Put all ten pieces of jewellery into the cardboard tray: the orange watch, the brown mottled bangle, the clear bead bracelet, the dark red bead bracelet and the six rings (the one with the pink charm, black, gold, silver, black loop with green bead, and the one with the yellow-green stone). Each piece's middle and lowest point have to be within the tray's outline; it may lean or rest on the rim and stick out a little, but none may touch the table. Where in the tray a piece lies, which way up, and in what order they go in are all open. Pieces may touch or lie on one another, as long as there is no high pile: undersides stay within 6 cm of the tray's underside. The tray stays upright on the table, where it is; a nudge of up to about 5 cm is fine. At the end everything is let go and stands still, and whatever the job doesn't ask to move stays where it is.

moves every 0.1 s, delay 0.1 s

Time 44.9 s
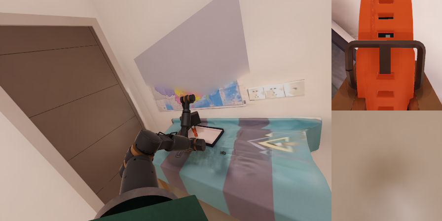C518 R607715160552584514523502403072e497643124 L509628451501600501600500493012e490605393 E577537

L552501506500529501490
L550502505500528500490
L532513503500520500490
L513524502500512500490e491502505
L504523500500506501490e487506505
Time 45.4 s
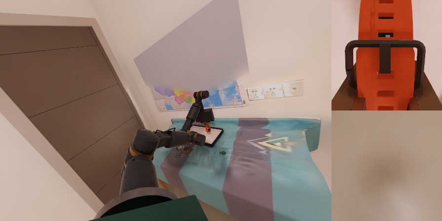C518 R607715160552584514523502403072e497643124 L537632453502600500582499443012e494595398 E577537

L498518501
L499509500
L500502499
hold
hold
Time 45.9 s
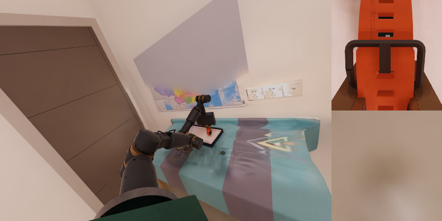C518 R607715160552584514523502403072e497643124 L537638454500600501580500440012e491597399 E577537

L499500500500500500514
L500500500500500500514
L500501500500500500509
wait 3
L500484501
L499468500
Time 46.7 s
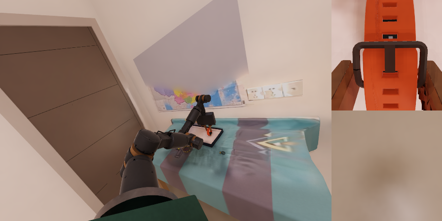C518 R607715160552584514523502403072e497643124 L537637454500600501580500440025e490598399 E577537

L478476492500489499520
L455489484500479499520
L443501481500475500534e470536491
L443504480500475500523e471535488
L440505480500474500518
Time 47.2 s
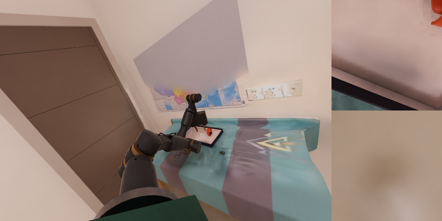C518 R607715160552584514523502403072e497643124 L518629446501600500595499468060e484605396 E577537

L442504479500472500507
L445509479500473500500
L448513482501475499500
L459520485500484500500
L471525489500491500500
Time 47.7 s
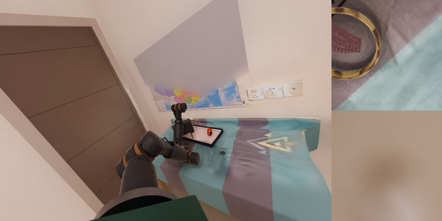C518 R607715160552584514523502403072e497643124 L489633436501600501599498515072e475619387 E577537

L484516493499496500500
L496505498
hold
hold
hold
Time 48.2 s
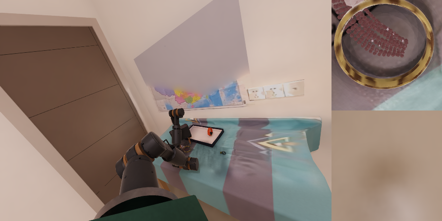C518 R607715160552584514523502403072e497643124 L483638433501600500598499521072e471624382 E577537

L499508500500486501500
L498516500501473501500
L499518498500478500500
L499517498499484500500
L500515499500492500500
L501514499
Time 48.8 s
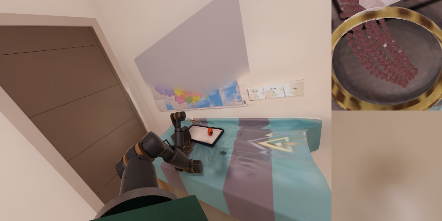C518 R607715160552584514523502403072e497643124 L483646434500600501585499552072e474627377 E577537

L500508499
L499502499
L500500500499500500480
L500500500500500500480
L500501500500500500489
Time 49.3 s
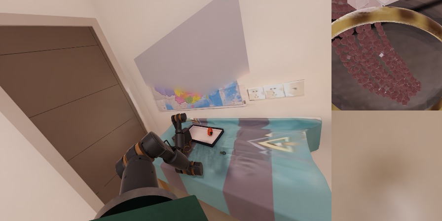C518 R607715160552584514523502403072e497643124 L483649433500600501585499553063e474628375 E577537

L500501500499500501492
L500500500500500500491
L500500500500500500491
L500496500
L500492500
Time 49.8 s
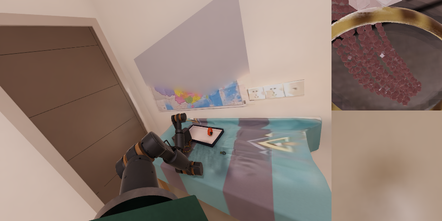C518 R607715160552584514523502403072e497643124 L483649433500600501585499553061e474628376 E577537

L500485500
L500481501
L501479501
L501479501
L500488501
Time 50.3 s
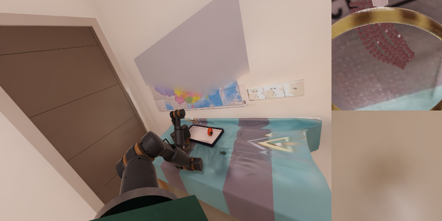C518 R607715160552584514523502403072e497643124 L483641433500600500585500553061e476625380 E577537

L500496501
hold
hold
L510497514500507500490
L520495528500513499490
L527495538500522499490
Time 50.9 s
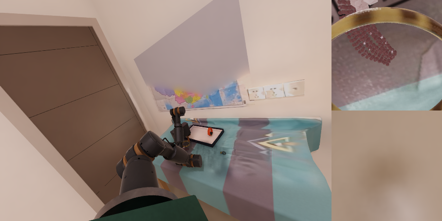C518 R607715160552584514523502403072e497643124 L484638436500600500587500549061e476622383 E577537

L530498542500529500490
L532498546500530501490
L533498549501530500490
L532499549501530500490
L530501545500528501490
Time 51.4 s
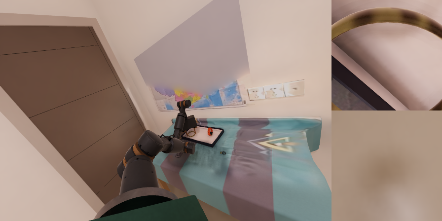C518 R607715160552584514523502403072e497643124 L503637462501600501600499493061e475606400 E577537

L519513529500517501490
L507524513500507500490
L502525504499504500490
L500517501
L500509500
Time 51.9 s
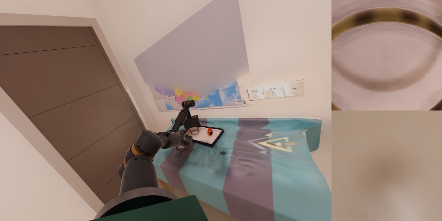C518 R607715160552584514523502403072e497643124 L510645473501600501595499470061e476595406 E577537

L500503499
hold
hold
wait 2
L500500500500500501514
L500500500500500501512
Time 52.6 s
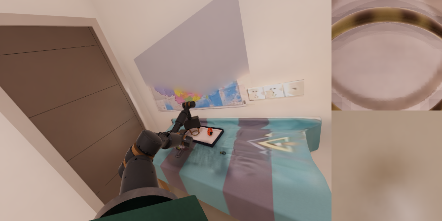C518 R607715160552584514523502403072e497643124 L511647473501600500595499469064e476596406 E577537

L499500500500500500506
hold
hold
hold
L499483499
L498465499
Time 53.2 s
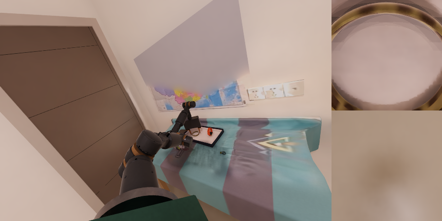C518 R607715160552584514523502403072e497643124 L510646472501600500595499469072e476597406 E577537

L486472489501487500485
L472484479501475500485
L466497473500471500476
L463503470500469500481
L466504471500470500486
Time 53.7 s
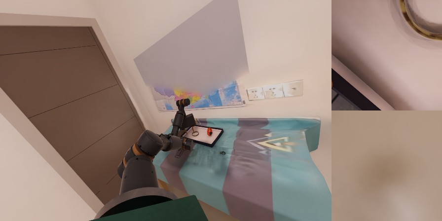C518 R607715160552584514523502403072e497643124 L498636463500600501600500506047e474604401 E577537

L468502473500470500493
L470503475500469500500
L471503476500469500500
L470506475500477499500
L470510475500486499500
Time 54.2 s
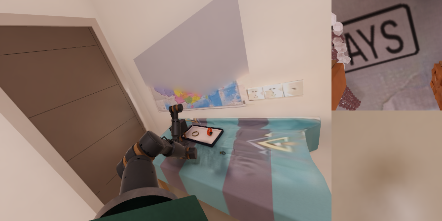C518 R607715160552584514523502403072e497643124 L481637449500600501580499559038e473616391 E577537

L483507486500493500500
L496502497
hold
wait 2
L500508499
L500516498
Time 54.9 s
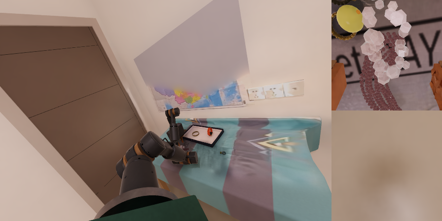C518 R607715160552584514523502403072e497643124 L475639443500600500574500567038e472620387 E577537

L499515498
L499512498
L500511499
L500511500
L500506500
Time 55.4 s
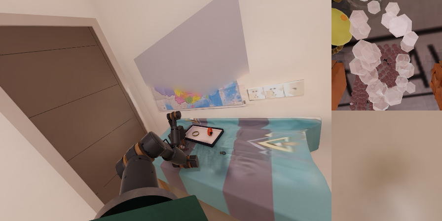C518 R607715160552584514523502403072e497643124 L475647443500600501574499567038e471624383 E577537

hold
L500500500500501500469
L500500500500500500469
L500500499500500500479
L500500500500500500490
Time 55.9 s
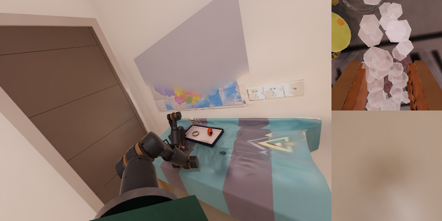C518 R607715160552584514523502403072e497643124 L475648443500600501574499567015e471624382 E577537

L500500500500500500494
L500500500500500500494
L500500500500500500495
L500496500
L500492500
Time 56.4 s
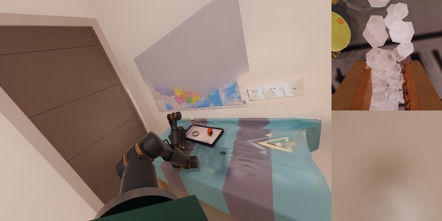C518 R607715160552584514523502403072e497643124 L475648443500600501574499567013e471624383 E577537

L500486500
L500481500
L500478501
L500479501
L501488502
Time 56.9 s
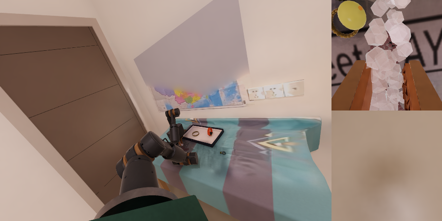C518 R607715160552584514523502403072e497643124 L475639443500600500574500567013e472621386 E577537

L500496501
hold
hold
L508498512500508500490
L515495523500516500490
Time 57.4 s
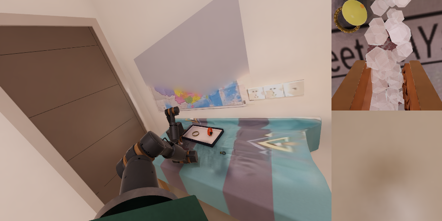C518 R607715160552584514523502403072e497643124 L475637443500600501574499567013e472620387 E577537

L514495523500522500490
L512498520500527500490
L511499519500528500490
L511500520500528500490
L512500522500528500490
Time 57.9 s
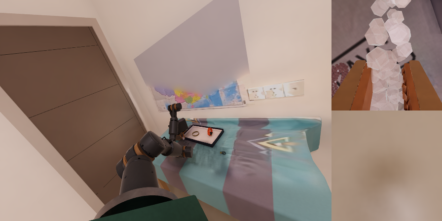C518 R607715160552584514523502403072e497643124 L483635455501600500597499523013e468612397 E577537

L513499523501528501490
L514498524501528501490
L514499525500528500490
L513503524500527500490
L512505522500526501490
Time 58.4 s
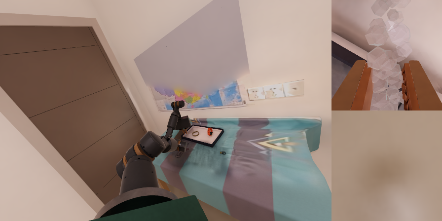C518 R607715160552584514523502403072e497643124 L490636467501600501596499473012e464603405 E577537

L508515514500516501490
L503524507500508500490
L501523502500504500490
L500517500
L500509500
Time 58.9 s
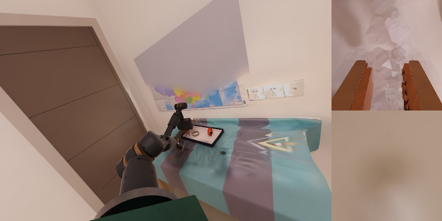C518 R607715160552584514523502403072e497643124 L495644474501600501585499448012e463599407 E577537

L500503499
L500500500
hold
hold
L500500499500500500524
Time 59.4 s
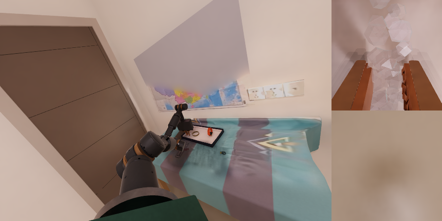C518 R607715160552584514523502403072e497643124 L495646474501600501585499448012e463600407 E577537

L500500500500500500524
L500500501500500500517
L500500500500500500506
hold
hold
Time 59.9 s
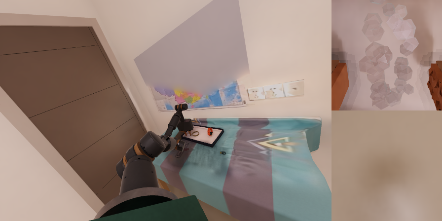C518 R607715160552584514523502403072e497643124 L495646474501600501585499448035e463600407 E577537

hold
L499484499
L499467497
L494474488500488500500
L490486479500475500500
L488497472500471500500
L488501470500471499500
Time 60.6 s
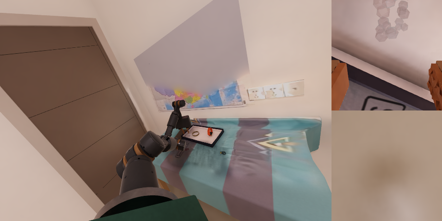C518 R607715160552584514523502403072e497643124 L491635467500600501595500470035e464602405 E577537

L487503469500471499500
L487503469500471500500
L490502474500471499500
L491501477500470499500
L490500477500471500500
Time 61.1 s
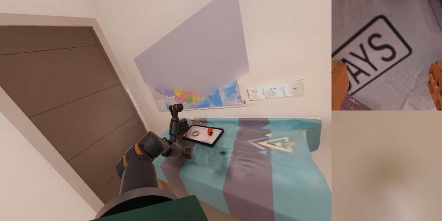C518 R607715160552584514523502403072e497643124 L484636452500600501596499527035e468615394 E577537

L491500477500471500500
L489501471500477499500
L486501466500484499500
L491501480499492500500
L499501496
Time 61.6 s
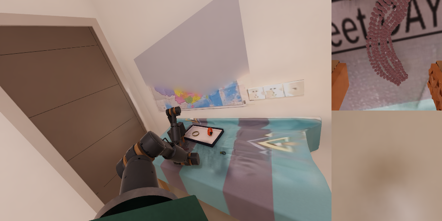C518 R607715160552584514523502403072e497643124 L478636437501600501576499565035e474621385 E577537

hold
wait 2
L500512501501498500500
L500524501501496500500
L499524499500496500500
L499520499
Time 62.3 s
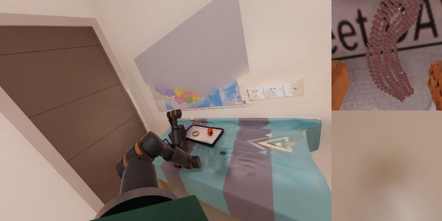C518 R607715160552584514523502403072e497643124 L478641437501600502574498567035e473624382 E577537

L499517499
L500515499
L500508499
L500502499
L500500500500499500473
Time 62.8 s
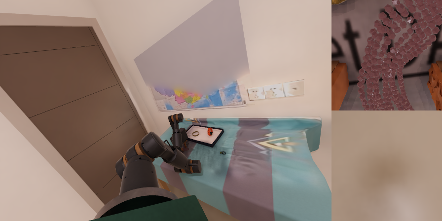C518 R607715160552584514523502403072e497643124 L478649437501600502573498569035e472627377 E577537

L500500500500499500473
L500500500500500500482
L500500500500500500491
L500500500500500500492
L500500500500500500493
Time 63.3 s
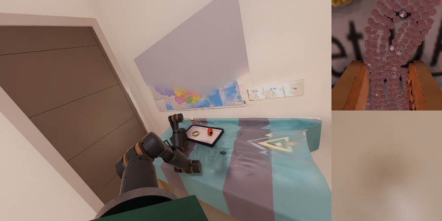C518 R607715160552584514523502403072e497643124 L477649437501600502572498569016e472627377 E577537

L500500500500500500493
L500496500
L500492500
L500486500
L500481501
L500479501
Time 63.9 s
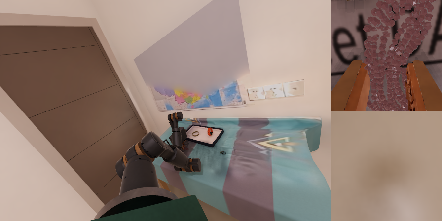C518 R607715160552584514523502403072e497643124 L477645437501600501572499569016e473626379 E577537

L500479501
L501488501
L501497501
hold
hold
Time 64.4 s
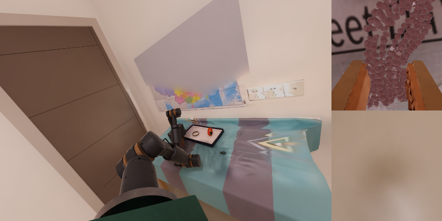C518 R607715160552584514523502403072e497643124 L477639437501600501572498569016e474622383 E577537

L507487504499503500490
L515474508499506501490
L527475515500514500490
L536481520500522500490
L540490523500526500490
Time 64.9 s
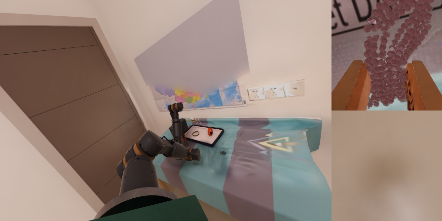C518 R607715160552584514523502403072e497643124 L486630441500600500583500556015e478615390 E577537

L543497524500528500490
L545499523500528500490
L547499526501528500490
L547500526500528500490
L545501525500527500490
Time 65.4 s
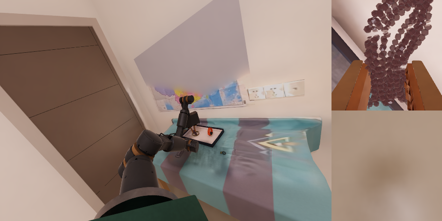C518 R607715160552584514523502403072e497643124 L511629455501600500600499506015e481604399 E577537

L530513517500518501490
L516523510500509500490
L508528504500506500490
L503528501500503501490e490508500
L500523500e490506501
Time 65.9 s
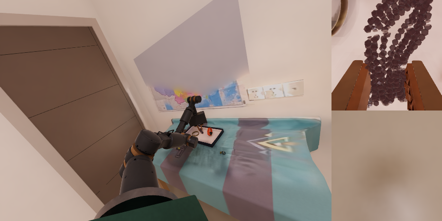C518 R607715160552584514523502403072e497643124 L523637462501600501598499481015e484597402 E577537

L497517500
L499509499
L500502499
hold
hold
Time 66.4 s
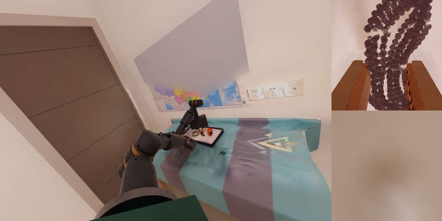C518 R607715160552584514523502403072e497643124 L523644462500600501598500479015e481600402 E577537

hold
L500500500500500500516
L500500500500500500516
L500500500500500500510
hold
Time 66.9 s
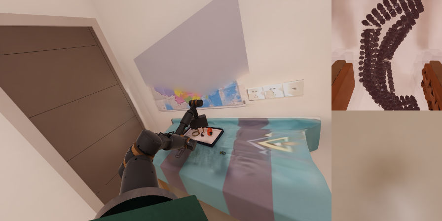C518 R607715160552584514523502403072e497643124 L523644462500600501598500479030e481599402 E577537

hold
hold
L498485500
L496471499
L475479492500496499500
L453491484500491499500
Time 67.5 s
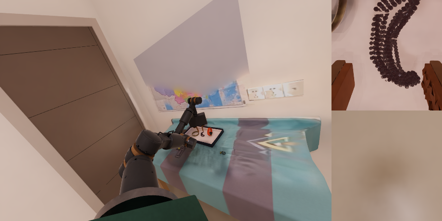C518 R607715160552584514523502403072e497643124 L521637461500600500598500480030e480599403 E577537

L445500481501489499500
L443504480501490500500
L442504479500489500500
L442503480500488500500
L444504480500489500500
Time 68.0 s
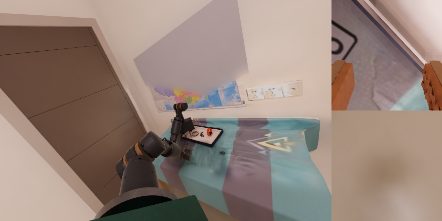C518 R607715160552584514523502403072e497643124 L491636450502600501600498500030e466614395 E577537

L444505480500489500500
L456509484500492501500
L466513488500495500500
L482508493
L495502498
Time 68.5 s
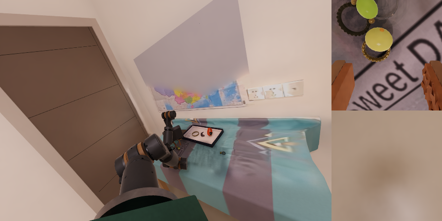C518 R607715160552584514523502403072e497643124 L468640441501600501599499515030e455623387 E577537

hold
hold
hold
L501509499500505501500
L501517499500509501500
L500516498499505500500
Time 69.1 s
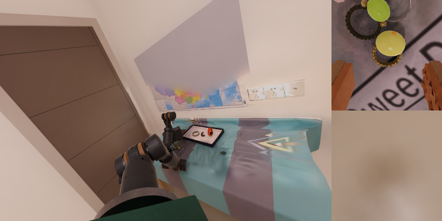C518 R607715160552584514523502403072e497643124 L468643441501600502599499511030e454624386 E577537

L499512498
L500511499
L500510500
L500506500
hold
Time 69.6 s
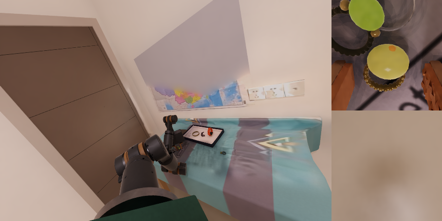C518 R607715160552584514523502403072e497643124 L468649441501600501600499508030e452626383 E577537

L500500500500500500479
L500500500500500500479
L500500500500500500488
L500500500500500500492
L500500500500500500492
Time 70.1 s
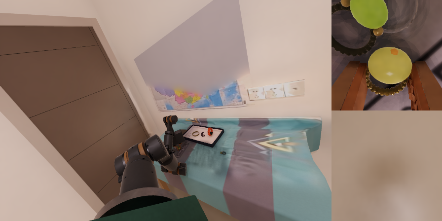C518 R607715160552584514523502403072e497643124 L468649441501600501600499508018e452626383 E577537

L500500500500500500493
L500496500
L500492500
L500486500
L500481500
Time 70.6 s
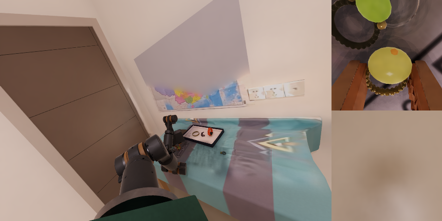C518 R607715160552584514523502403072e497643124 L468647441500600500600500507018e452626384 E577537

L501479501
L501478501
L500488501
L500497501
hold
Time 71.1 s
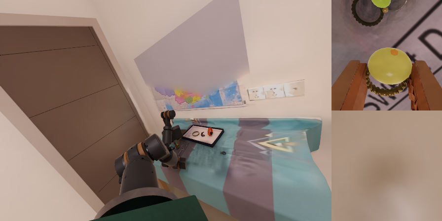C518 R607715160552584514523502403072e497643124 L468638441501600501600499507018e454622388 E577537

hold
L512497508501503501490
L523494517501505501490
L536495525500512500490
L544497531500519500490
L546498533500520500490
